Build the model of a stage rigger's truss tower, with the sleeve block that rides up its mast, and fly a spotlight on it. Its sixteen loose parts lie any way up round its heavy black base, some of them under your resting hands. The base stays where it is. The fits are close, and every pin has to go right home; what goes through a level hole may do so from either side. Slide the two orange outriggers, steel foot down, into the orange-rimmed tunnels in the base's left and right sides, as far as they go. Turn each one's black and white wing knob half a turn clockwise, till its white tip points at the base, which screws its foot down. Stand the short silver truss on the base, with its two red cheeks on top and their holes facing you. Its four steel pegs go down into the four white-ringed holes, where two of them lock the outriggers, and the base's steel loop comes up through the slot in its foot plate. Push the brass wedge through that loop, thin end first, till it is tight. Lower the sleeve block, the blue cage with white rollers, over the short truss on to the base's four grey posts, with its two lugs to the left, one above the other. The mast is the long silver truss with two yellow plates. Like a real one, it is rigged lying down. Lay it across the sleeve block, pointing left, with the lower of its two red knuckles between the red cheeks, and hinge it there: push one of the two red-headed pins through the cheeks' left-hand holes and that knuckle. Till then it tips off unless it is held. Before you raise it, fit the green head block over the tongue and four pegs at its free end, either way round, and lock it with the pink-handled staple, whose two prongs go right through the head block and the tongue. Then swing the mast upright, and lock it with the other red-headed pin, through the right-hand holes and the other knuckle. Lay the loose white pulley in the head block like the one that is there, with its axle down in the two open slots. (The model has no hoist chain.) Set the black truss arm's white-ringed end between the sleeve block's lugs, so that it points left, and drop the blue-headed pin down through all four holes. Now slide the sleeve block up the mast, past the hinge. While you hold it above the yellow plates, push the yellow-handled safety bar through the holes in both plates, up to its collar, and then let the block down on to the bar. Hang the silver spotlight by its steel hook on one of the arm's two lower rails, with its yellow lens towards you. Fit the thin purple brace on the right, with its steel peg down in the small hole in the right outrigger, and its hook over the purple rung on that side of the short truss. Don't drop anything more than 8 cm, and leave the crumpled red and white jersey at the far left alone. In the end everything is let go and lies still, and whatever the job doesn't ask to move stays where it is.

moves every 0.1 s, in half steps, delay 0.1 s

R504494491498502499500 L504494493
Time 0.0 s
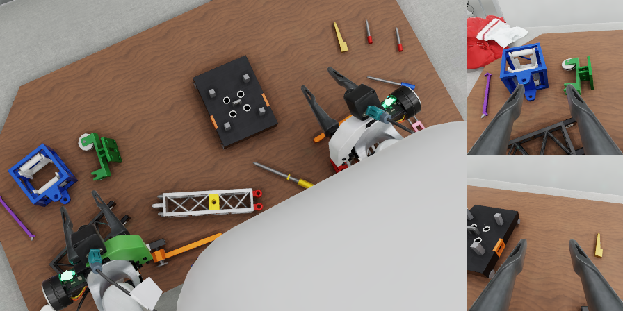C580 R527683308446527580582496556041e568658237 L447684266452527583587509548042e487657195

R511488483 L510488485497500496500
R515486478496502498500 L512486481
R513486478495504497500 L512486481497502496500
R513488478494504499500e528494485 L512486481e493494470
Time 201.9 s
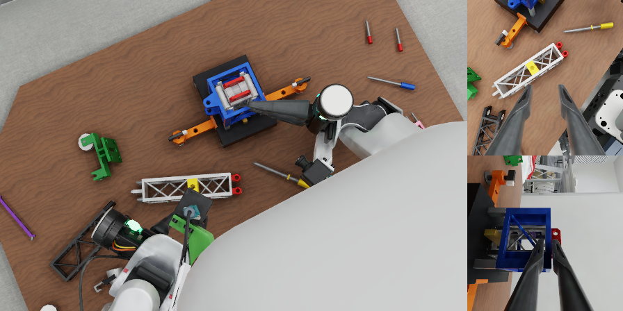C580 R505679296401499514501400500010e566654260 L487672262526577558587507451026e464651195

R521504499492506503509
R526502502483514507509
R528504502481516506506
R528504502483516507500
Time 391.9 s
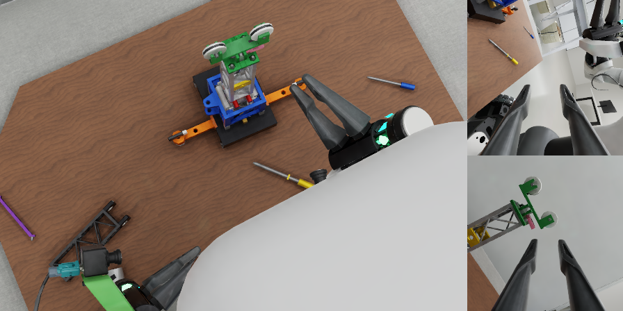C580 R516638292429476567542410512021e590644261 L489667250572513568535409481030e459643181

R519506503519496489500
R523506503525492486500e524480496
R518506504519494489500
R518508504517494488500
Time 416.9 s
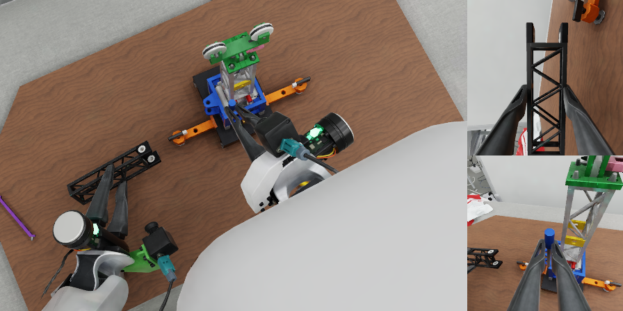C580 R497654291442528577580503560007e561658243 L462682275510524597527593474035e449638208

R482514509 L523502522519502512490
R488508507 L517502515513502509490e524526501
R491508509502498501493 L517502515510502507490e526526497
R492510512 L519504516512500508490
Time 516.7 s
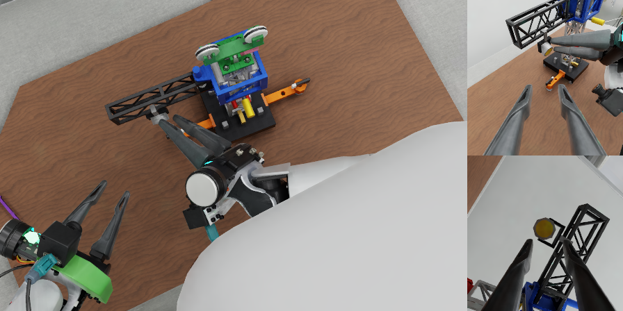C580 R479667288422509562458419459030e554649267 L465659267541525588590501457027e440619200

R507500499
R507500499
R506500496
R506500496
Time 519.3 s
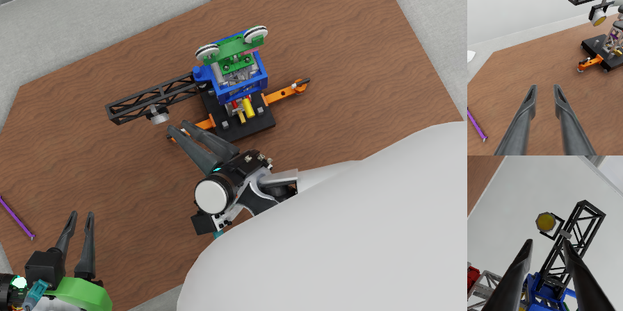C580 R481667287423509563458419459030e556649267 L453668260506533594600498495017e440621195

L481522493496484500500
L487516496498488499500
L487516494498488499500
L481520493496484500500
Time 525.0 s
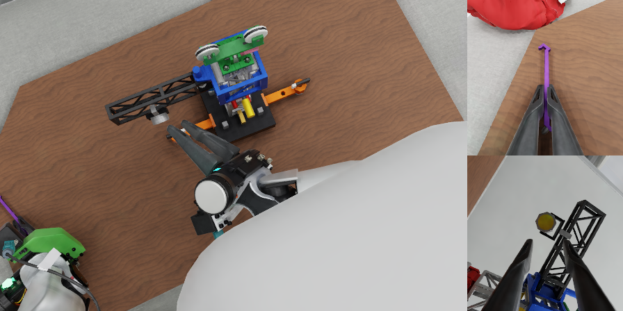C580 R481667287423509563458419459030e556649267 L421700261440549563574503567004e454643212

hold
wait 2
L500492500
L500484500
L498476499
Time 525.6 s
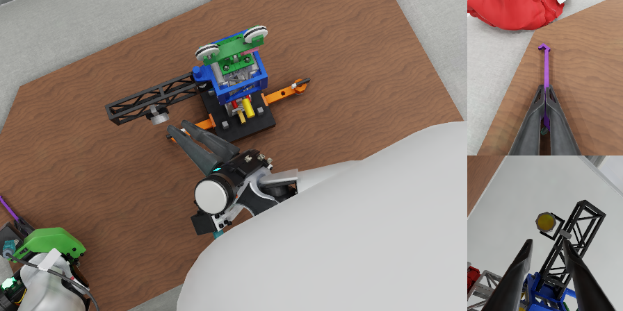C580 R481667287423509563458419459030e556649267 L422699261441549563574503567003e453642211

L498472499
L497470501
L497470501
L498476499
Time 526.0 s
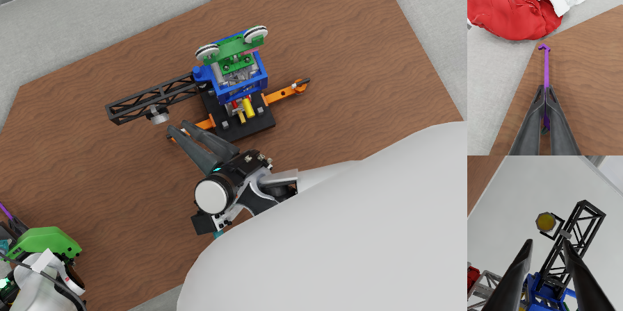C580 R481667287423509563458419459030e556649267 L422693261441549564574503567003e449638208

L498488499
hold
hold
hold
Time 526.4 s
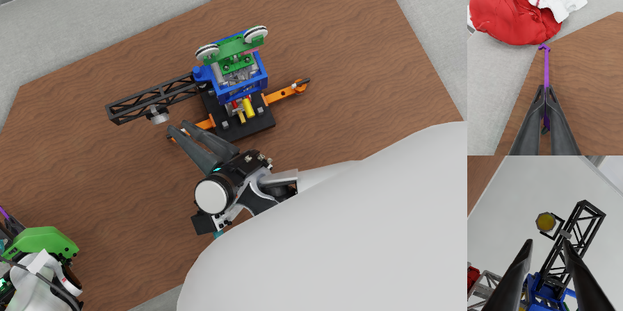C580 R481667287423509563458419459030e556649267 L421691261440549564574503567003e448636207

R505500498496494500486
R512502495491488500486
R519506494489482499492
R522508491487476500500
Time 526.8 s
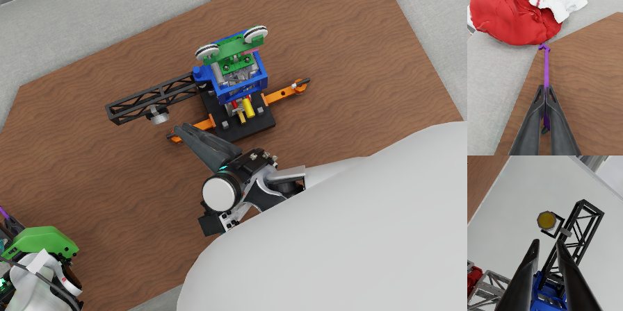C580 R483667286419511557460417460017e559648268 L421691261440549563574503567003e448636207

R523508494485476499500 L510494503502506501497
R522506495487480500500 L521486503503512499497
R517504497491484500500 L521488503503510499497
R512504499494488499500 L521490503500510500497
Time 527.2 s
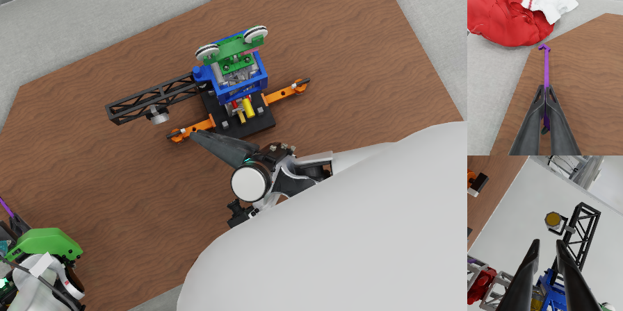C580 R487669284411516542467413463017e566646271 L424690261444549567577502564003e447635206

R509502500493490501500 L525490503501512498497
R510502498493490501500 L525488503503512499497
R509502500496492500500 L528490502503512499497
R507502499496492500500 L528490502503512499497
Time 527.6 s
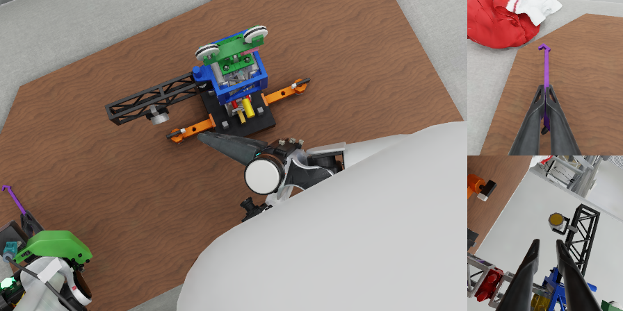C580 R490670284408518535469412465017e569645273 L429687262450548572582500557003e446633204

R508502497494490499500 L525488503503510499497
R504500500497494501500 L514494503500506500497
R504500502497496501500 L517496502500506500497
R506502501496494500500 L525494503502510501497
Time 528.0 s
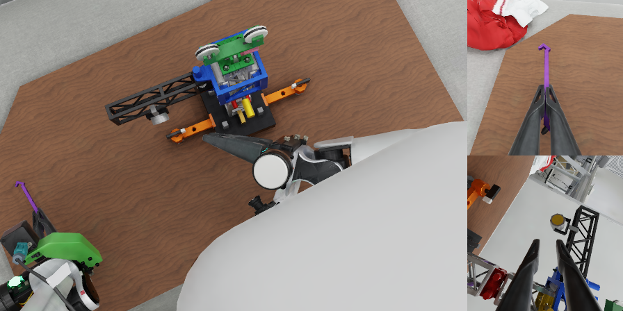C580 R491670284406519529471411466017e570644273 L434686263455548575585499552003e445632203

R509502500496492500500 L528492502503510499497
R507502499496492500500 L528492502501510498497
R506504501496492500500 L528492502501510498497
R506504501496492500500 L528494502503510499497
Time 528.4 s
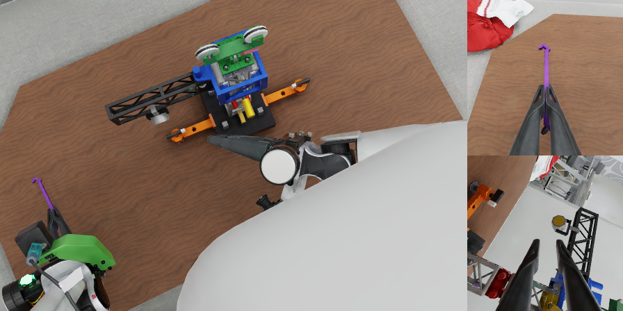C580 R492671283405520523473409468017e572643274 L439684263460548579589498546003e445632203

R506502501496492500500 L528494502502510501497
R506502501496492500500 L528494502500510500497
R508502502496494500500 L529494505501510498497
R506504501496494500500 L529496505503510499497
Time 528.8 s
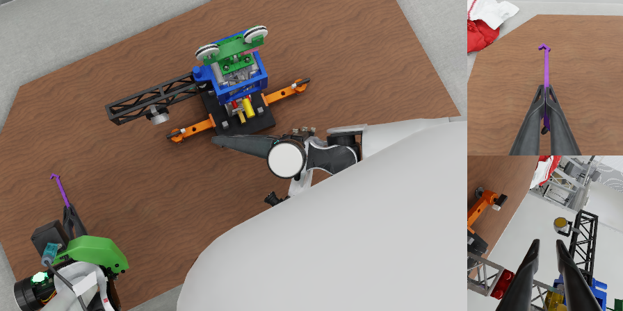C580 R494671283404521517475408469017e573642275 L445682264466547582592497540003e444632203

R506504501496492500500 L530496503503510499497
R506502501496492500500 L530496503501510498497
R506502501496492500500 L531494504501508498497
R506502501496492500500 L531494504503508499497
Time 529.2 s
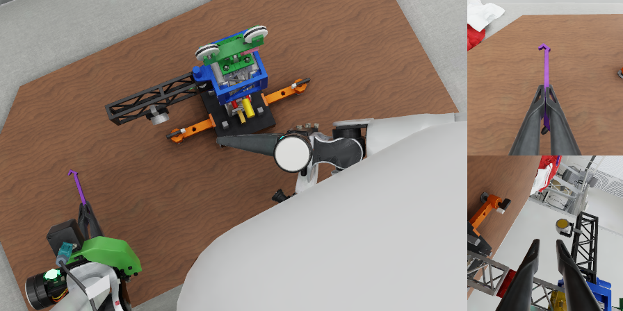C580 R495672283403521511476407471017e574641275 L451681265472546584594495534003e444632203

R504502500 L521498503503506499497
R504502500497496501500 L519498503500508500497
R504502500496494500500 L528498502500510500497
R506504501496492500500 L531496504503510499497
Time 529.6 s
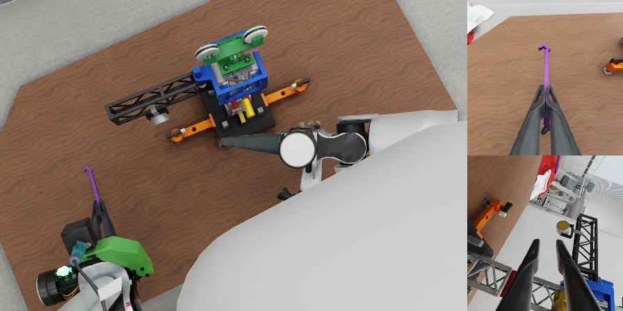C580 R496673283403521506478406473017e574641275 L455681266476546586596495529003e445632204

R506502501496492500500 L531496504504510497497
R506502501496492500500 L531496504501508498497
R504502502496492500500 L530496506501508498497
R504504502496494500500 L530498506503510499497
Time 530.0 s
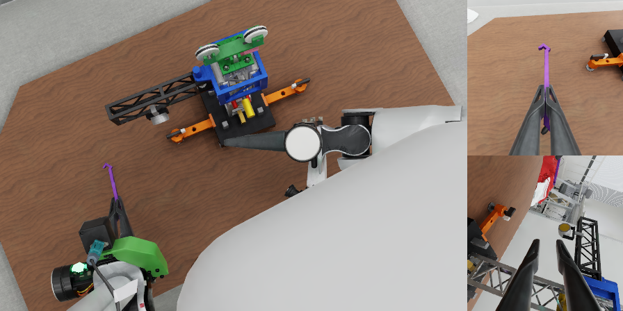C580 R498673283402522500479406475017e574640276 L461680266482545587597493523003e445633205

L519498503503508499497
R503500499497494501500 L521498503501506498497
R504502497496492500500 L527498504501508498497
R504502500496492500500 L533498505503510499497
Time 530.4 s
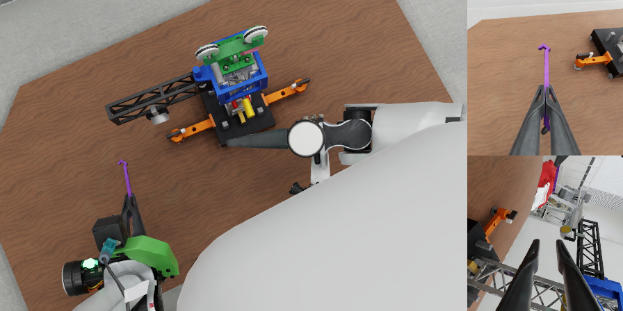C580 R498674282402522495480405477017e574640276 L466679267487544589598492518003e446634206

R504502502496492500500 L530498506503510499497
R504502502496494500500 L530498506501510498497
R503502499495494502500 L530496506501510498497
R503502499495492502500 L530496506503510499497
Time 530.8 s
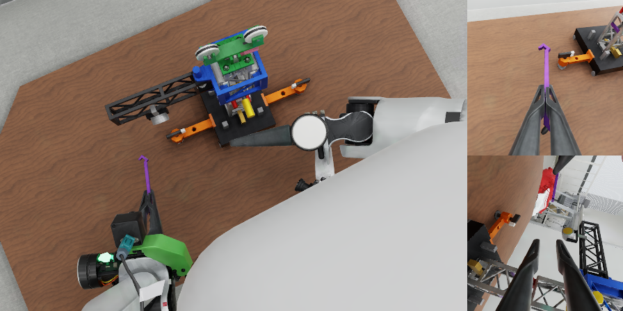C580 R499675282403522490481404479017e574640276 L472679269493543590599491512003e447635208

R500500500497494501500 L521498503502506501497
R500500500498494499500 L521500503500508500497
R501500498496492500500 L526500506501510498497
R501500498495492502500 L531498509504512497497
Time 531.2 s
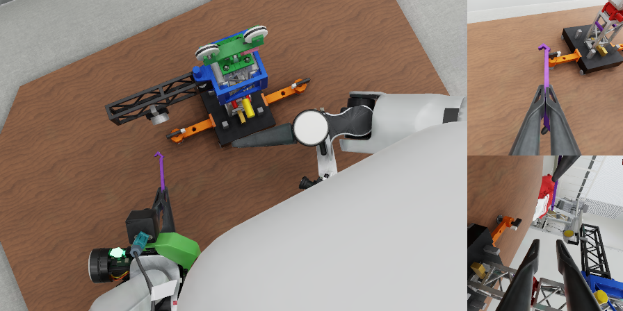C580 R500675282404521484482404481017e573640277 L476678270498543590599491506003e448635210

R501502498496492500500 L530498508503512499497
R501502498496494500500 L528500507501510498497
R501500498497494501500 L525500508501508498497e509512500
R501502498497494501500 L522500506503508499497e510512498
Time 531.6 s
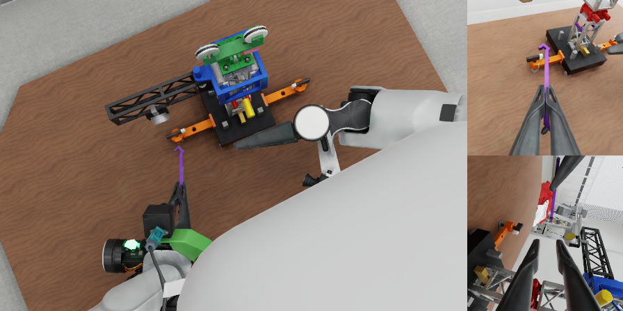C580 R501676282405521479483403483017e572640277 L482678271505541591599490499003e449637213

R500500500497494501500 L519500503501506498497
R498500499496494500500 L518500504501506498497
R498500499497496501500 L517500506503508499497
R498500499497496501500 L515500505502508501497
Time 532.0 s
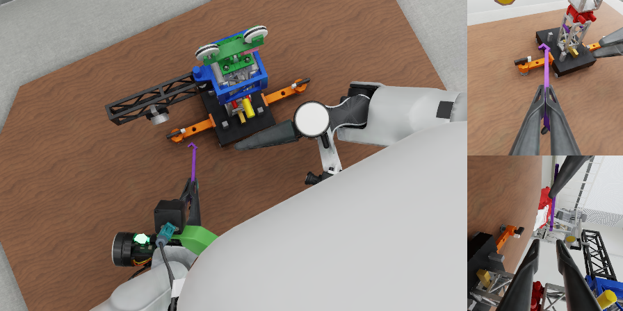C580 R501676282405520475483403485017e571640277 L486678272510540591599489494003e450638213

R498500499497494501500 L513500504500506500497
R498500499e496510494 L513500506501506498497
R498500499497496501500e497510492 L511502505e507510495
L510502503500504500497e506510492
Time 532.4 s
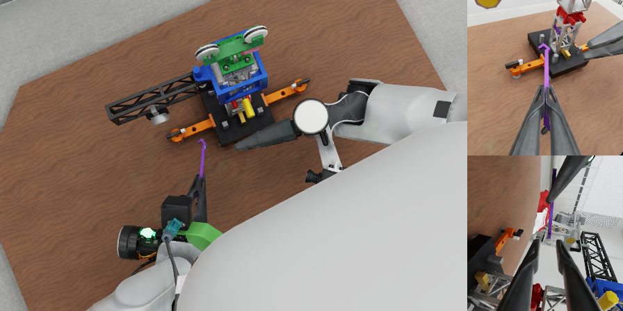C580 R501676281406519471484402486017e570641277 L488678274514540591599489490003e451638214

R498500499 L511502501
R501500498497498501500 L510500503501504498497
L507500504
R498500499497496501500 L505500503502504501497
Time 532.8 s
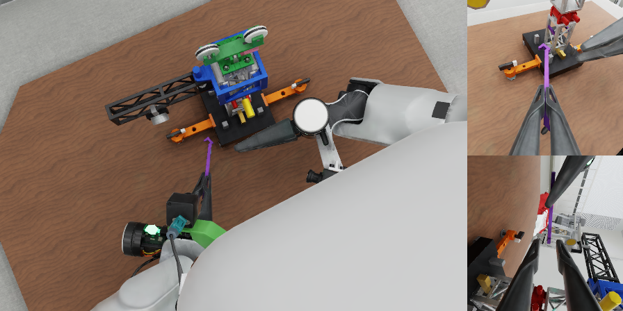C580 R501677281407519470484402487017e570641276 L490678274516540590599488488003e452640214

L507500504
R500500500 L508502502500504500497
L508500502
R501500498498496499500 L507500504500504500497e507510490
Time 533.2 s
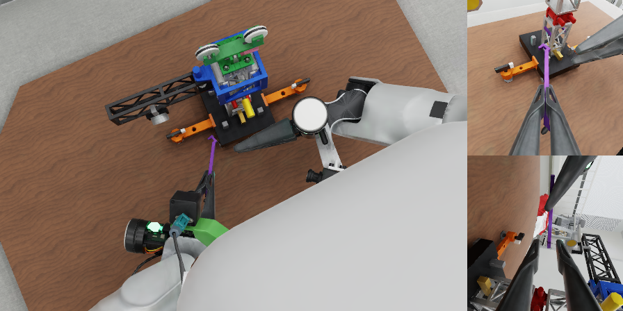C580 R501677281407519468485402488017e569642276 L491678275517539590598488486003e452640215

L507500504e507512490
L506504501501502498497
R500502500497498501500 L508502502
Re495508491 L508500502501504498497
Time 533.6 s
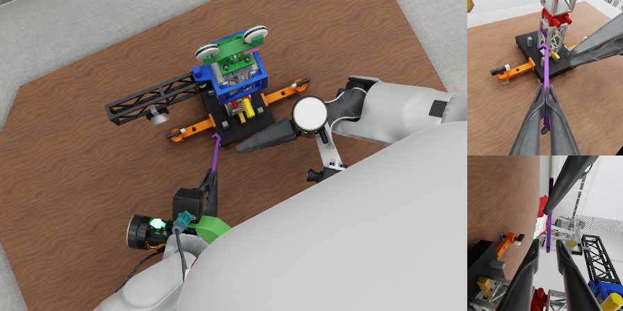C580 R501677281407518467485402488017e569642276 L492678275519539590598488484003e453641214

R501500498498496499500 L506500501
hold
hold
hold
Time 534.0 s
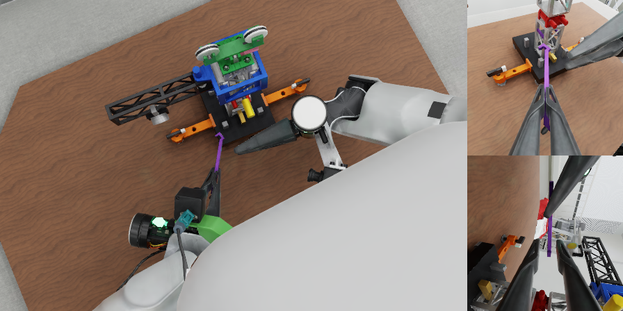C580 R501677281408518465485402489017e568642275 L493677275521539590598487483003e454641214

hold
hold
hold
R493502496499500502500
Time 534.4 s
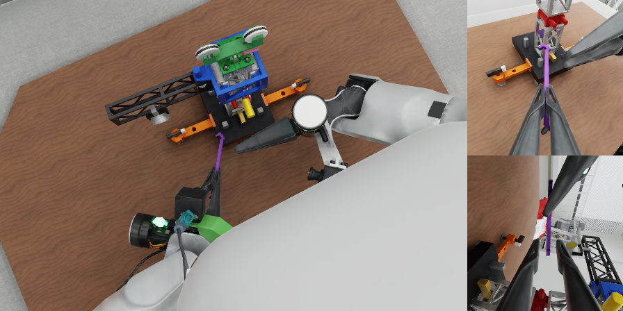C580 R501677281408518465485402489017e568643275 L493678275521539590598487483003e454641214

R488502497499500506500
R487502496498500508500
R488502497
R490500497498500504500
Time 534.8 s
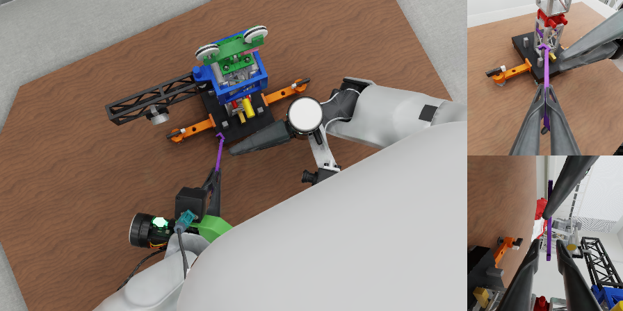C580 R499678280408515465488401490017e566644274 L493678275521539590598487483003e454641214

R494500499
R495500497
R493500496
R492500498
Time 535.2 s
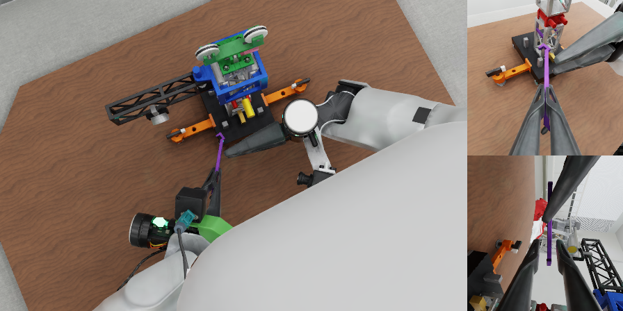C580 R497678280407513465489401491017e564644274 L493678275521539590598487483003e454641214

R492500498e495510488
R494500499e496510489
R495500497
R495500497
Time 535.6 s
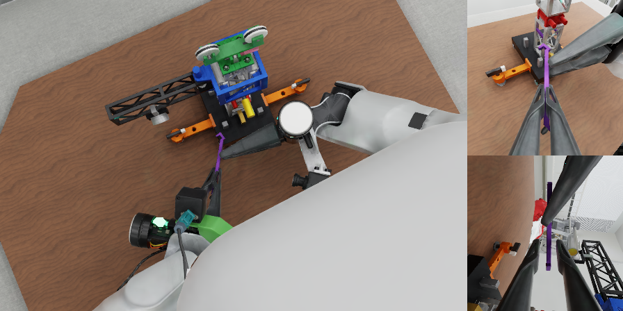C580 R496678279407513465489401490017e563646272 L493678275521539590598487483003e454641214

R495500497
R494500499
R494502499
R496500500
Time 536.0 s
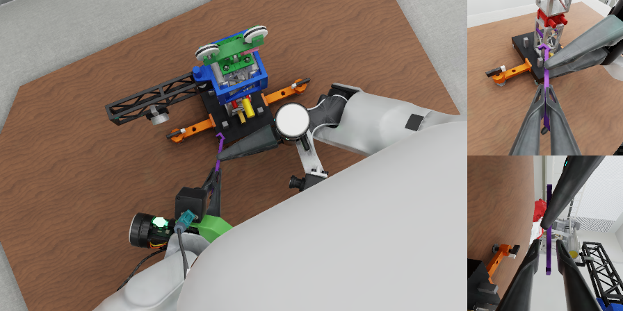C580 R495678279407513465489401491017e562646272 L493678275521539590598487483003e454641214

R496500500
R494500499
R494500499
R496498500
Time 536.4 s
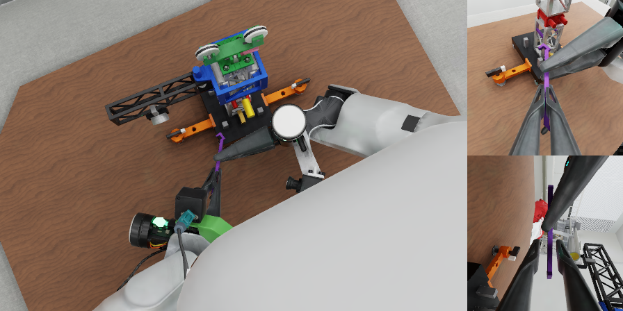C580 R494678278407513465489401491017e562646272 L493678275521539590598487483003e454641214

hold
hold
R500500500501500503482
R500500500501500503482
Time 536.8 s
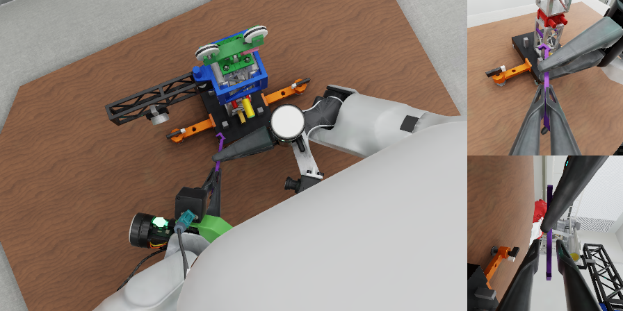C580 R494678278407513465490401491012e561646272 L493678275521539590598487483003e454641214

R498500499500500500494
hold
hold
hold
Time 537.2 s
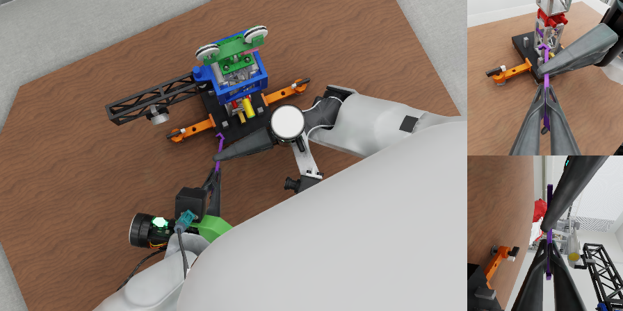C580 R494678278407513465490401490003e561646272 L493678275521539590598487483003e454641214

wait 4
L500500500502500501514
L500500500502500501507
hold
hold
hold
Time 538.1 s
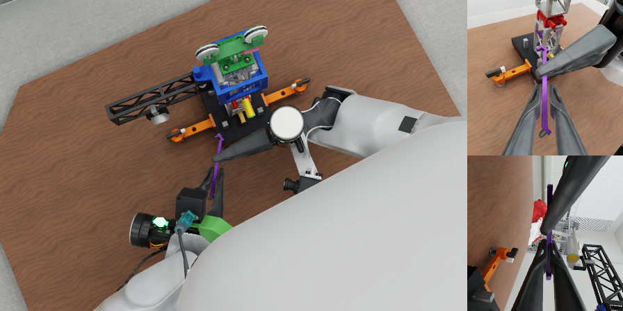C580 R493678278407512465490401490003e561646272 L493677275521538590598488483010e454641214

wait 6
L496496489
L494490479
L496494485
L496494485
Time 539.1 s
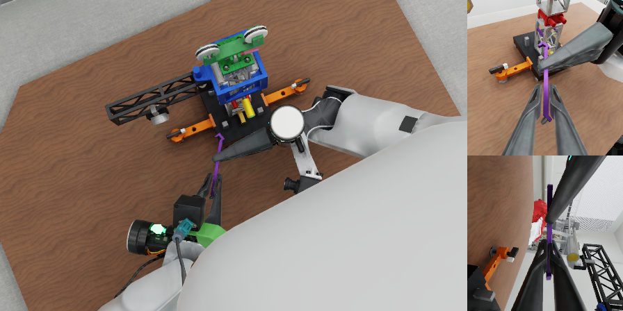C580 R493678278407513465490401490003e561646272 L493677273521538590598488483010e452641212

L495490478
L493488474e492498467
L493488474e493500465
L494490472
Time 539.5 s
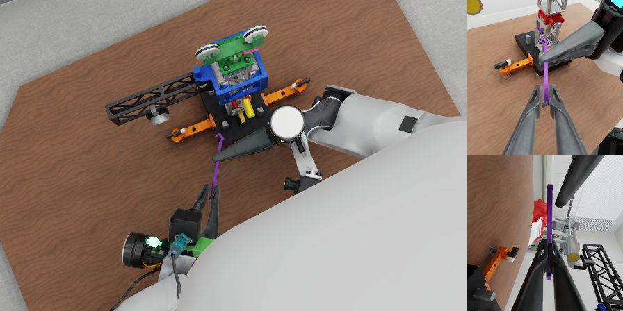C580 R493678278407513465490401490003e561646272 L492675269521538590598488482010e451640208

L494492479
R510494503 L499496488
R520486505503500499497 L502500496
R525486508 L504502497
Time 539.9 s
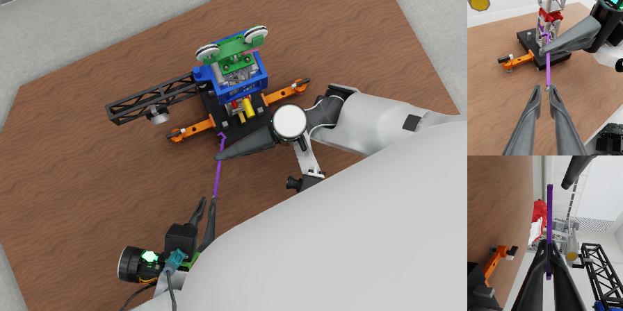C580 R495677279407513465490401490003e563646272 L491673265521538590598488483010e450639204

R525486508503498499497e528500498 L504502497502502501500e508512484
R524486505e526500497 Le510514480
R522486504 L502504496
R518488504502498501497 L503502499502500501500
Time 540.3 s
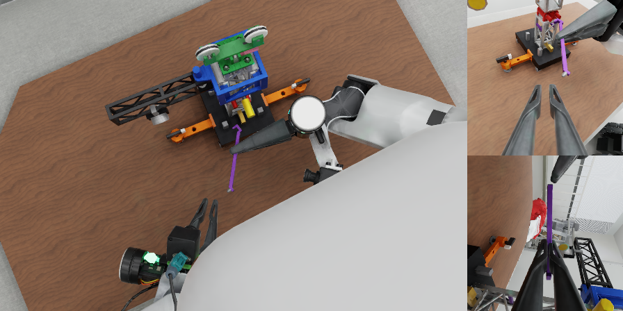C580 R500674280408514464489401488003e569645273 L491674265521537590598489482010e451641202

R519490507515490496497 L507504499504502502500
R522490509528482494497 L509506495505502503500
R514492507518488495497 L506504496
R512492508517488497497 L506504496502502501500e512512484
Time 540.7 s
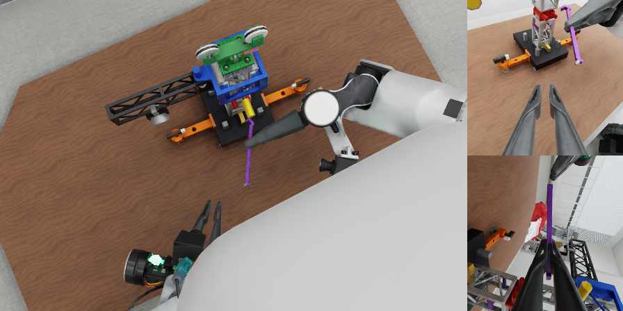C580 R504672282411521460488404476003e572642275 L493675264522535591598491481010e452642202

R515492510527482495497 L509506495505502503500e516516481
R517492515534482494497 L511510496504502502500
R517494515534482494497 L512508499504502502500
R517494515532480494497 L512508508504502502500
